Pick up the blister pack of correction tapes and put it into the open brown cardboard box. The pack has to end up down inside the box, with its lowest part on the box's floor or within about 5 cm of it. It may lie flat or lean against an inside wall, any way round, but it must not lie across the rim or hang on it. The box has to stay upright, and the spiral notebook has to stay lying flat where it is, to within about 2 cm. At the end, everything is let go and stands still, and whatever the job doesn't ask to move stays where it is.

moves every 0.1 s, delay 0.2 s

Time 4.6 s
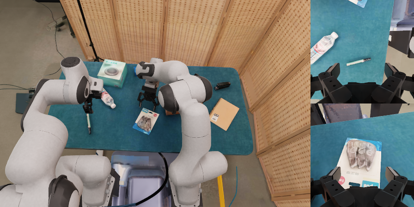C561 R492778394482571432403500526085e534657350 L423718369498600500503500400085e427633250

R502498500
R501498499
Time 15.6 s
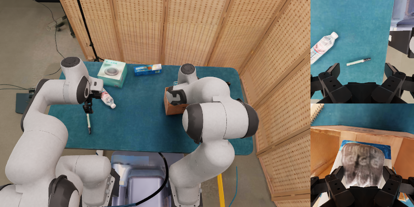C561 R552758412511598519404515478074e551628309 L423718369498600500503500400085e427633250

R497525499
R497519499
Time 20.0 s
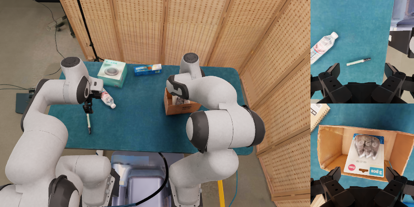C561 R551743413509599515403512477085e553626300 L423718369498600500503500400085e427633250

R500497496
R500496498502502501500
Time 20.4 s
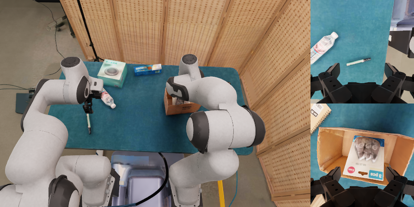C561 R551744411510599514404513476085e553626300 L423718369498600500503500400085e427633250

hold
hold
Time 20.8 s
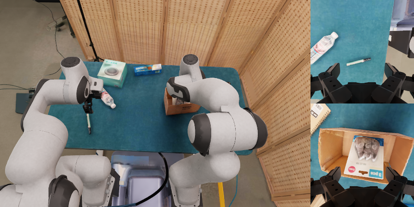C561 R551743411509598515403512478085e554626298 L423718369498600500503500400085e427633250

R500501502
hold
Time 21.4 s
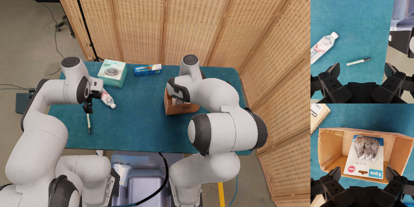C561 R551743411509598516403512478085e554626298 L423718369498600500503500400085e427633250

hold
hold
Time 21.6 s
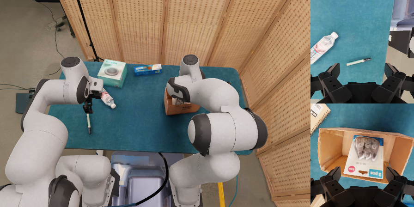C561 R551743411509598516403512478085e554626298 L423718369498600500503500400085e427633250

hold
hold
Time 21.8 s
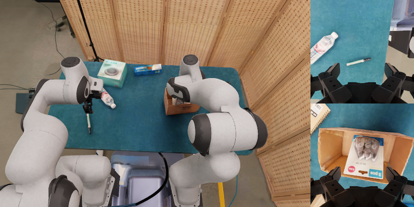C561 R551743411509598516403512478085e554626298 L423718369498600500503500400085e427633250

hold
hold
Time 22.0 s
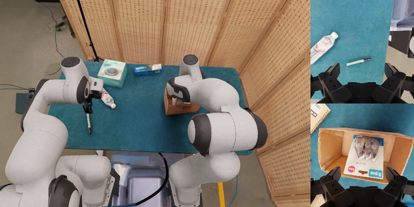C561 R551743411509598516403512478085e554626298 L423718369498600500503500400085e427633250

hold
hold
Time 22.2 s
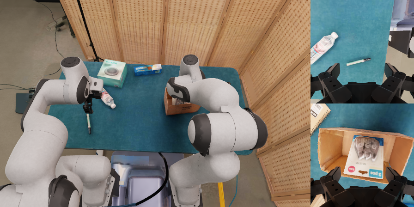C561 R551743411509598516403512478085e554626298 L423718369498600500503500400085e427633250

done
